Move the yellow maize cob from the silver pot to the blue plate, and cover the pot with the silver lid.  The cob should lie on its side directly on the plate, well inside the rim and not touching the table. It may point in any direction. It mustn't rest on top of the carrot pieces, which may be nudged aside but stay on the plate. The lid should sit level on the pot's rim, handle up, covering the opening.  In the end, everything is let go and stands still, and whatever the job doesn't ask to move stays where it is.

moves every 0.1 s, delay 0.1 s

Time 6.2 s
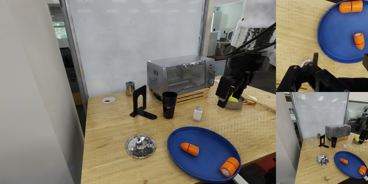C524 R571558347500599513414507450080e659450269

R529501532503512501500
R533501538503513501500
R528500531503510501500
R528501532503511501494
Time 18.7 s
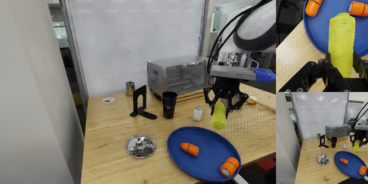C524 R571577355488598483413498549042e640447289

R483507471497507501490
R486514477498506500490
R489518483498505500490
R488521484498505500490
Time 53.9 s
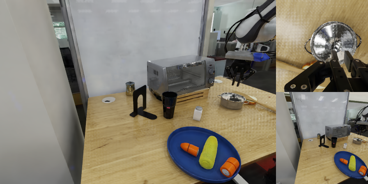C524 R631573423498600500431498573019e641452318

R506498502
R506502503499501497500
R505503503499501497500
R505503503499501497500
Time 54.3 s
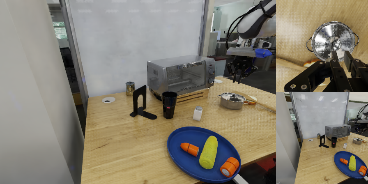C524 R631570423498600500431498572019e642451316

R504502504
R502502504
R500501504
R499501503
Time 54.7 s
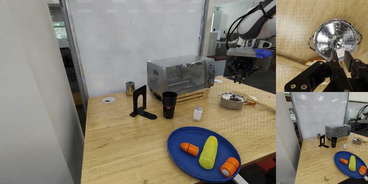C524 R632570423500600500431500573019e642451316

R499500502
hold
hold
hold
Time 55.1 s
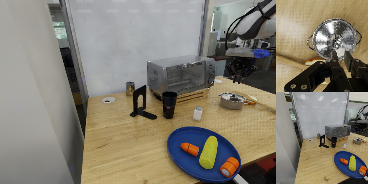C524 R632571424500600500432500573019e641452317

hold
hold
hold
hold
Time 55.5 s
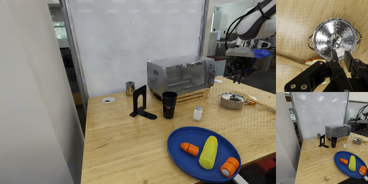C524 R632571424500600500432501573019e641452317

hold
hold
hold
hold
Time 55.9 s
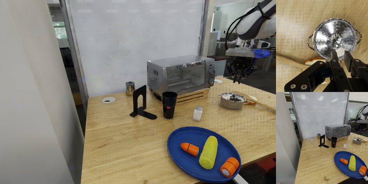C524 R632571424500600500432501573019e641452317

hold
hold
hold
hold
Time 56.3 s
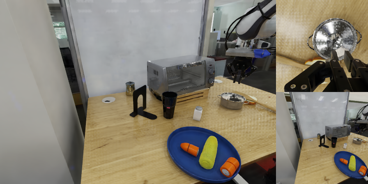C524 R632571424500600500432501573019e641452317

done
